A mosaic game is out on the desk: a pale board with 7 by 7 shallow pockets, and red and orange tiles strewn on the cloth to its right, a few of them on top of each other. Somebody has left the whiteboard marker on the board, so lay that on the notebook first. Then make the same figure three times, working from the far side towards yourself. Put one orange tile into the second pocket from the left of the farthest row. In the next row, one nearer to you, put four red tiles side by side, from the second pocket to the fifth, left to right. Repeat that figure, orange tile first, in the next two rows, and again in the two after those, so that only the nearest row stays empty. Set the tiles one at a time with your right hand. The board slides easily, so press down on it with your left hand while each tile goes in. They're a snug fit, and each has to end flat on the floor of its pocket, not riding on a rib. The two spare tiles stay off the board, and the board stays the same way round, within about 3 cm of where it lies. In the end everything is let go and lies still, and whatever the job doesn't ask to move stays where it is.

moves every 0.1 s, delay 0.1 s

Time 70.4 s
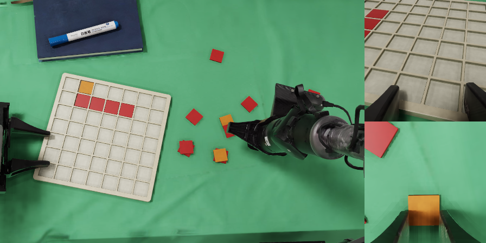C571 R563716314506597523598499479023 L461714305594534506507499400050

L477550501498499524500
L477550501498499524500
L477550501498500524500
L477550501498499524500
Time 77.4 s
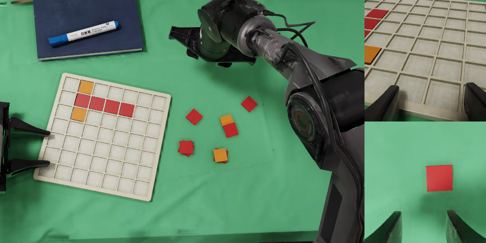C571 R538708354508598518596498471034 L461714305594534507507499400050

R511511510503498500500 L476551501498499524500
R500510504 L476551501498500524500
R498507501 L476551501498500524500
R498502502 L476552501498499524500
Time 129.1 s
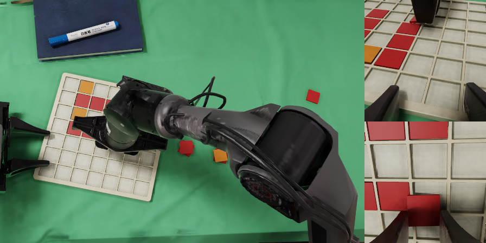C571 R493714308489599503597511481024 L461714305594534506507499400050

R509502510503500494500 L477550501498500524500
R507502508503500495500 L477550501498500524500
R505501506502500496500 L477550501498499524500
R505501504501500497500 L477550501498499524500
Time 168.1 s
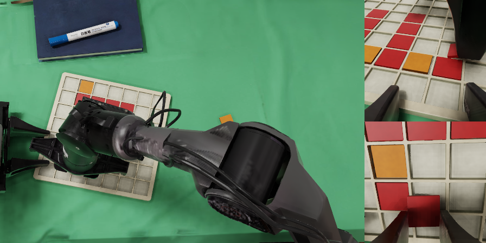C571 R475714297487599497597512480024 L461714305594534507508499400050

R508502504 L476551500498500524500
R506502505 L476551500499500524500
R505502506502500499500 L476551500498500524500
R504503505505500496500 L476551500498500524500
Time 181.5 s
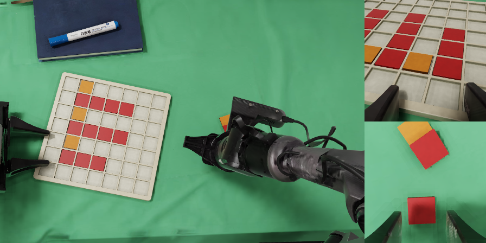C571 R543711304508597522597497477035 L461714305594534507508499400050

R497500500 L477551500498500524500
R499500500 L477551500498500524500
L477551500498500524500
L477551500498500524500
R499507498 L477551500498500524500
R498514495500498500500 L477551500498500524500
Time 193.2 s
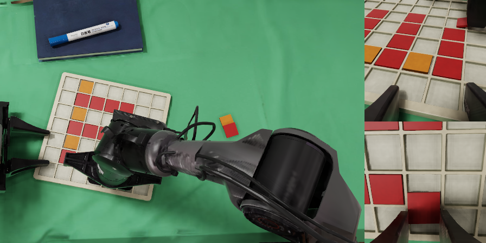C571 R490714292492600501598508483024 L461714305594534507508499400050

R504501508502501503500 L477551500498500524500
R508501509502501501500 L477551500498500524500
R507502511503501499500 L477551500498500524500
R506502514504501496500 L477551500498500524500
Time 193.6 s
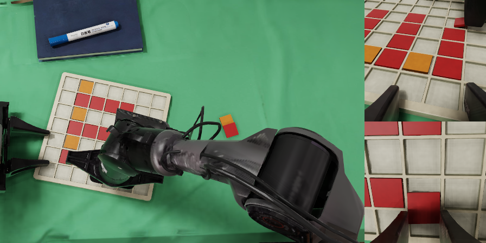C571 R491714293489599502598511482024 L461714305594534507508499400050

R506502512503500496500 L477551500498500524500
R505502509502501497500 L476551500499500524500
R504501505 L476551500499500524500
R504501505 L476552500498500524500
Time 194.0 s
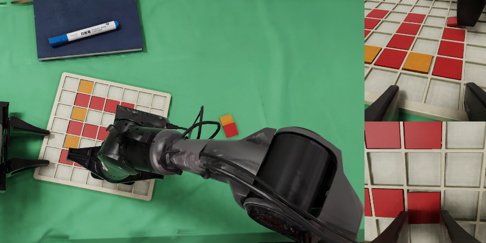C571 R491714295490599506598511483024 L461714305594534507508498400050

R504502504 L476552500499500524500
R504502504 L476552500499500524500
R504501504 L476551500499500524500
R504501503 L476551500499500524500
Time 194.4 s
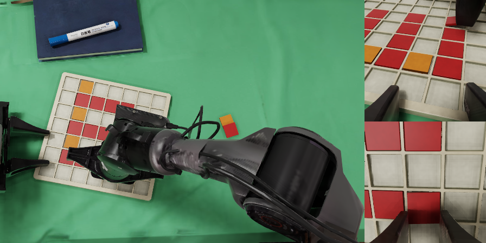C571 R491714296491599506598510483024 L461714305594534507508499400050

R503501503 L476551500498500524500
R503501502 L476551500498500524500
R503501503 L476551500499500524500
R502501504 L476551500498500524500
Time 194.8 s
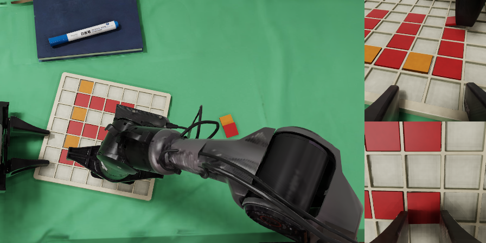C571 R491714296491599506598510483024 L461714305594534507508499400050

R502501504 L476551500498500524500
R502501504 L476551500498500524500
R502501504 L477551500498500524500
R502501504 L476551500499500524500
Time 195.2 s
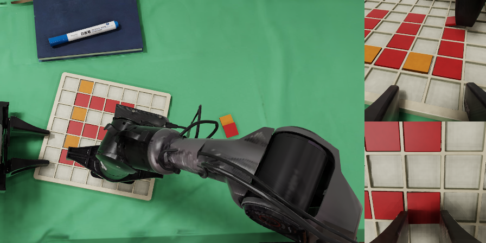C571 R491714296492599506598509483024 L461714305594534507508498400050

R502501504 L476552500499500524500
R502501504 L476552500498500524500
R502501504 L476551500499500524500
R502501504 L476551500499500524500
R502501504500501500514 L476551500498500524500
R502501504500501500511 L476552500498500524500
R501501503500500500505 L476551500498500524500
R493498500501499503500 L476551500499500524500
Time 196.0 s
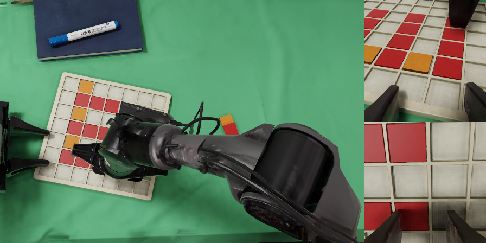C571 R494715297495600505598506481035 L461714305594534507508498400050

R490497497501498504500 L476551500498500524500
R491497498501499503500 L476551500498500524500
R491491498 L476551500499500524500
R492485499 L476552500499500524500
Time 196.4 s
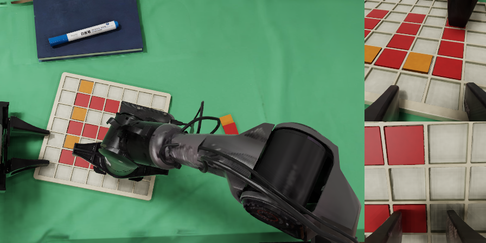C571 R494715297495600505598506482035 L461714305594534507508498400050

R499477501501499502516 L481543500498500524500
R506470502502499502516 L486533500499500524500
R526466501504494500508 L490525499498500524500
R546466500506489497500 L494516499498499522500
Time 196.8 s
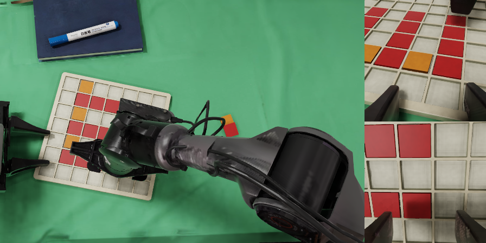C571 R494709297493600507598508483050 L461714305592538506507499400050

R564469501509484495500 L497507500498498519500
R572471503511481494500 L500499501498497515500
R573475504512480494500 L500488500497497510500
R571478504512480494500 L500479500498498506500
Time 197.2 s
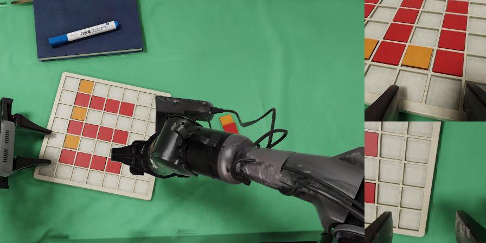C571 R514698297495599515600505501050 L461714306585552506507501400050

R560482503510484495500 L498471499497494501500
R551485503508488496500 L495470496497492497500
R536489503504493498500 L491470497496488494500
R526493502502496499500 L489470499496485492500
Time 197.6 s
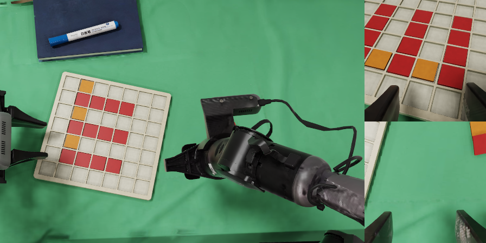C571 R533693298496597524599500517050 L460705307584552511513500401050

R514496501 L490476499497489493500
R507498500 L493482499498493495500
R503498499 L496490499498496498500
R502498499 L499495497
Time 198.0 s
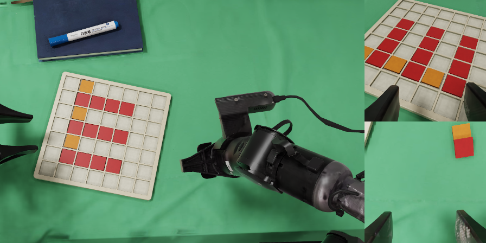C571 R537692299496597525598499521050 L457698308586547520524497403050

R502499499 L501497496
L501498496
L501498496
L501498495
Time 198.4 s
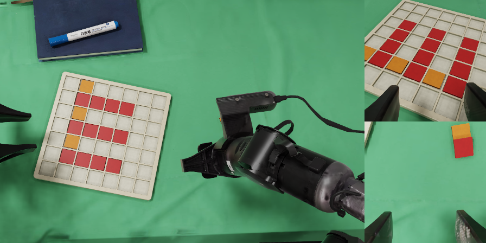C571 R537691299495597525598499520050 L457697307586547520525496403050

L501499496
L500500498
hold
hold
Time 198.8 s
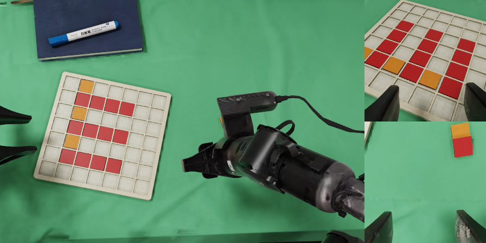C571 R538691298495597525598500520050 L457697307586547520525495403050

hold
hold
hold
hold
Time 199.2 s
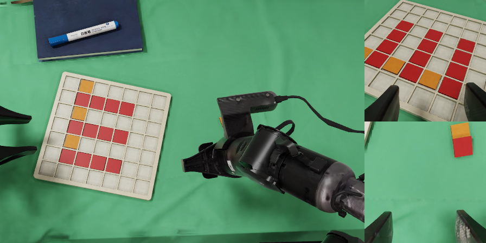C571 R538691298495597525598499520050 L457697307586547520525495403050

hold
hold
hold
hold
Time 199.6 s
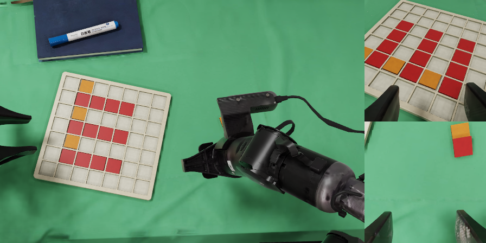C571 R538691298495597525598499520050 L457697307586547520525495403050

hold
hold
hold
hold
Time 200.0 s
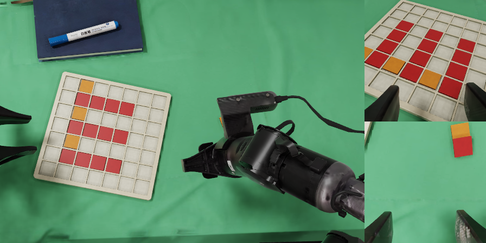C571 R538691298495597525598499520050 L457697307586547520525495403050

done
